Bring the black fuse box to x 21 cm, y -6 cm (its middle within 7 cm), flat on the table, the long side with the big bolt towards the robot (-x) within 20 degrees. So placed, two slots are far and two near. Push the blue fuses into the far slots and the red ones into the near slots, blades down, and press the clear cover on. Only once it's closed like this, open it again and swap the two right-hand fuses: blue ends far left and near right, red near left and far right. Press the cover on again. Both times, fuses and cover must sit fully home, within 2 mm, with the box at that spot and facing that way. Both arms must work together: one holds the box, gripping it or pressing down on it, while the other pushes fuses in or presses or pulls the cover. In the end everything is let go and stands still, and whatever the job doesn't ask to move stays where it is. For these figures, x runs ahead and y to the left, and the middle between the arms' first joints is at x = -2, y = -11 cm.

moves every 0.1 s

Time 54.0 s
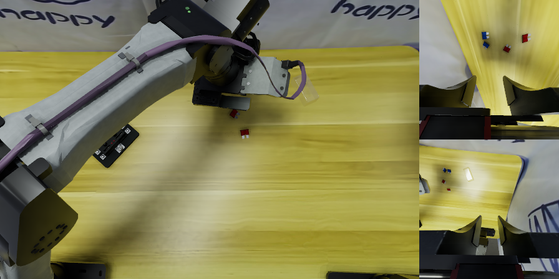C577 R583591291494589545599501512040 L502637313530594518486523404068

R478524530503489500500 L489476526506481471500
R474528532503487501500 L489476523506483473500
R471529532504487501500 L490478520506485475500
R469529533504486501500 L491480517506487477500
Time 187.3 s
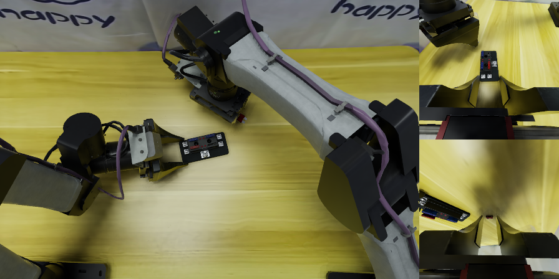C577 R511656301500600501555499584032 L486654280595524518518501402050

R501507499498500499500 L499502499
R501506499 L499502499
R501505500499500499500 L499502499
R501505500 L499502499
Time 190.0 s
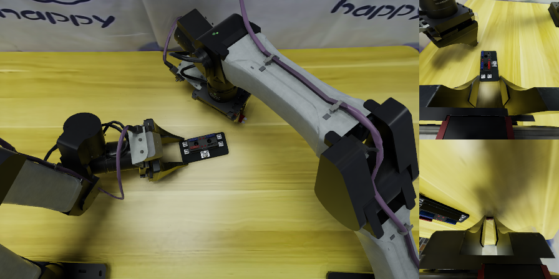C577 R512658301501600500555500584018 L486654280595524518518501402050

R493459508508500507490 L499502499
R488446516515501510490 L499502499
R483433523522501514490 L499502499
R480436533528503515490 L499502499
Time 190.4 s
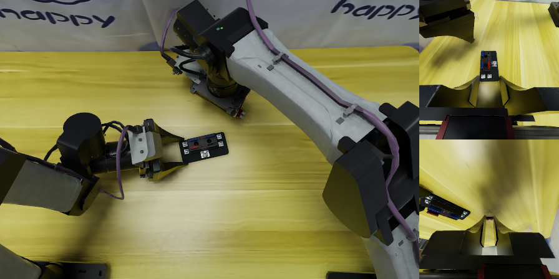C577 R510651304496600508555496583018 L486654280595524518518501402050

R480448539530505515490 L499502499
R481465544531508513490 L499502499
R483474545531510512490 L499502499
R482471547532511513490 L499502499
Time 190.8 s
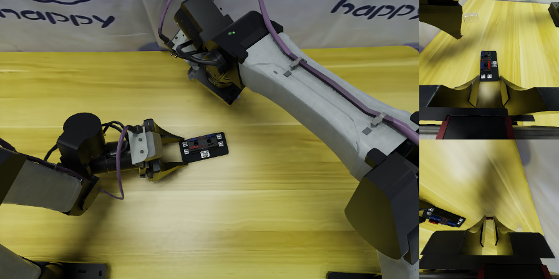C577 R508649312490595528560483578018 L486654280595524518518501402050

R480461549534512515490 L499502499
R479449550536512518490 L499502499
R479444548537512519490 L499502499
R481440545536513520490 L499502499
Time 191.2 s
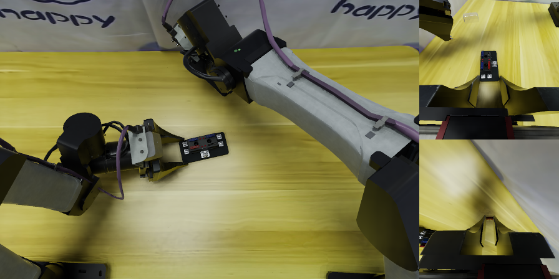C577 R506649322487585550569471566018 L486654280595524518518501402050

R482438543536513520490 L499502499
R483435540536513521490 L499502499
R485432536536514521490 L499502499
R486434529529510519490 L499502499
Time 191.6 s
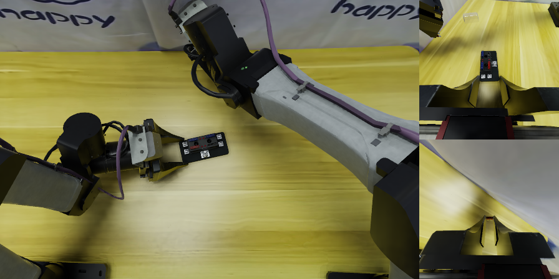C577 R505645329486571569579465551018 L486654280595524518518501402050

R487431526529511520490 L499502499
R489428524530511521490 L499502499
R492427519532513523490 L499502499
R492425516533513525490 L499502499
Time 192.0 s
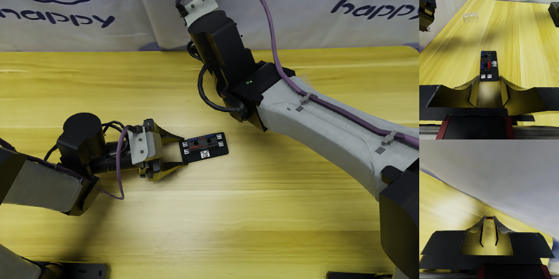C577 R505640333487556582586466538018 L486654280595524518518501402050

R491429514528510521490 L499502499
R491426510528510523490 L499502499
R493424506529511525490 L500502499
R496425496531512528490 L499502499
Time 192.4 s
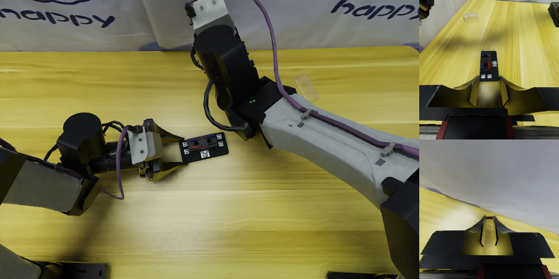C577 R505635333488541591592471525018 L486654280595524518518501402050

R496424492532512530490 L499502499
R495425482531511532490 L499502499
R494429488526508528490 L499502499
R495430482526508530490 L499502499
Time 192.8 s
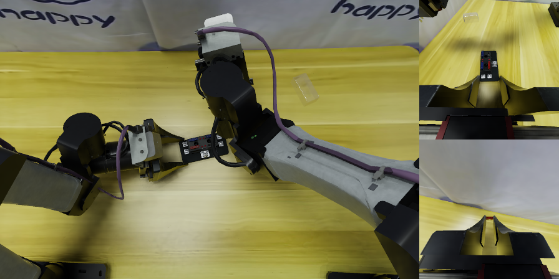C577 R504631327490523597597482514018 L486654280595524518518501402050

R493436476524506529490 L499502499
R493445464521505528490 L499502499
R489450459519503528490 L499502499
R492449473517503525490 L499502499
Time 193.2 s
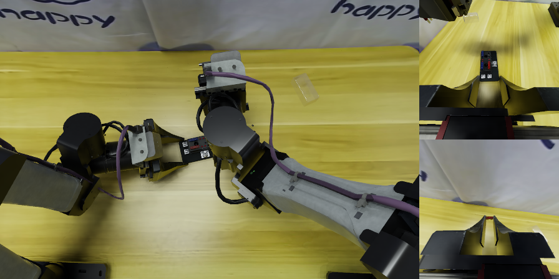C577 R502630315489512599599493512018 L486654280595524518518501402050

R493453475515501523490 L499502499
R493458472513500521490 L499502499
R491466464510498519490 L499502499
R489465469509498518490 L499502499
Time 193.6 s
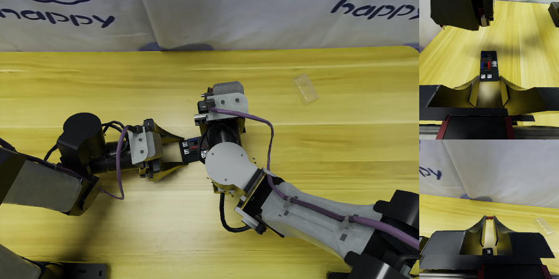C577 R499631305486508599599499515018 L486654280595524518518501402050

R491465469509498518490 L499502499
R494466468508498519490 L500502499
R495471461507497519490 L499502499
R494469470507498518490 L499502499
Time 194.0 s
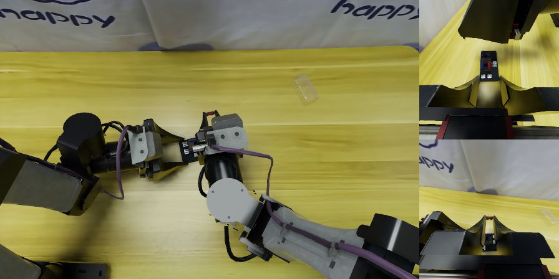C577 R497634294480507598598502520018 L486654280595524518518501402050

R496473472506498517490 L499502499
R498478472505499516490 L499502499
R500479477505499514490 L499502499
R498481485504500513490 L499502499
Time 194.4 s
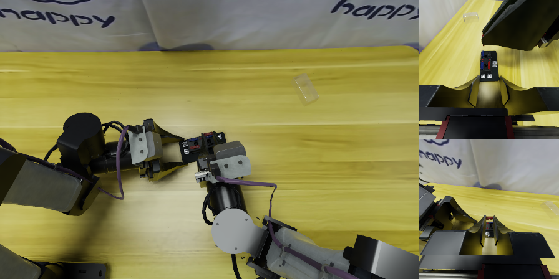C577 R497636285476505597597505524018 L486654280595524518518501402050

R499484493504501511490 L499502499
R500491496502501508490 L499502499
R500498496501501505490 L499502499
R500500497501501504490 L499502499
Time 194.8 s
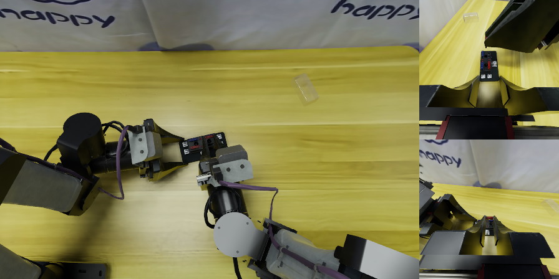C577 R497638285477505597597505523018 L486654280595524518518501402050

R500502497501501503490 L499502499
R499496497502501505490 L499502499
R499494497502501505490 L499502499
R498492498502501506490 L500502499
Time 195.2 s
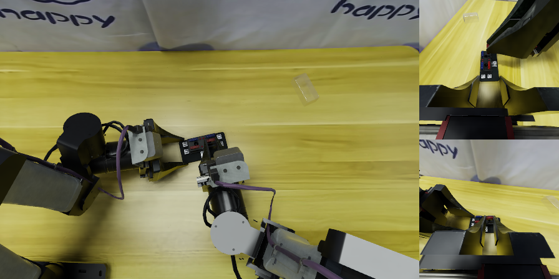C577 R498643284477508597597502523018 L486654280595524518518501402050

R499493498502501505490 L500502499
R498490498502501506490 L499502499
R498490498502501506490 L499502499
R498491498502501506490 L499502499
